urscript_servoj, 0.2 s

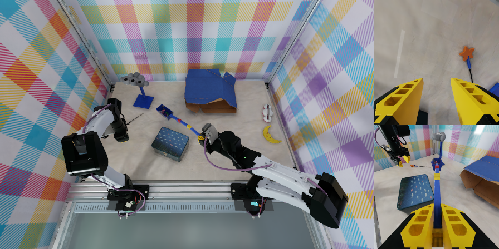R joints 49 56 26 8 1 -2, 226 -58 166, 63 68 -39, 74 -67 3, 11. L joints 9 93 64 -57 -6 -102, 290 365 72, 5 12 -99, 94 34 9, 51. Camera -109 0 850, 51 1 -86, 0 -100 -2
servoj([0.8547, 0.9835, 0.4472, 0.1375, 0.0123, -0.0276]) # right
rq_move(226) # right
servoj([0.1533, 1.6317, 1.1207, -0.9901, -0.1134, -1.7736]) # left
rq_move(118) # left

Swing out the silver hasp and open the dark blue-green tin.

rq_move(255) # right
servoj([0.0581, 1.4584, 0.9960, -0.9567, -0.1973, -1.7094]) # left
